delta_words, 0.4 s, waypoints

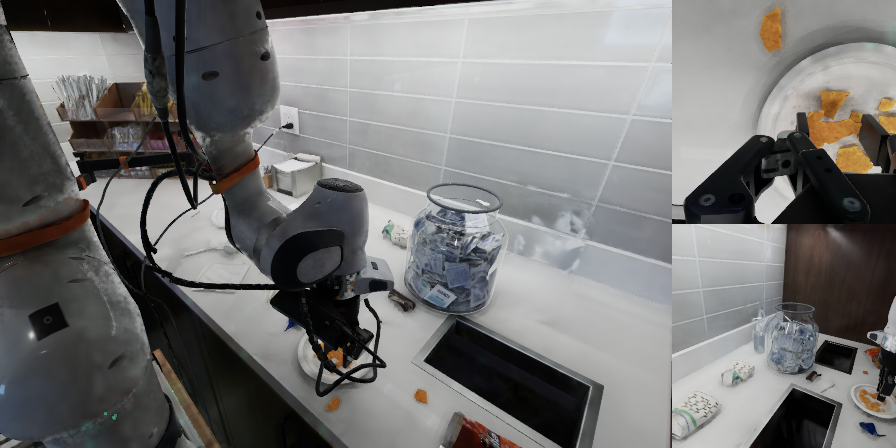R 1 519 431, -1 100 -2, -75 1 66, 44. Camera 550, 0 48 88, 100 1 0

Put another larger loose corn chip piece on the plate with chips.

R right 2 down 4 away 4 tipaway 1 tipright 1 open 10
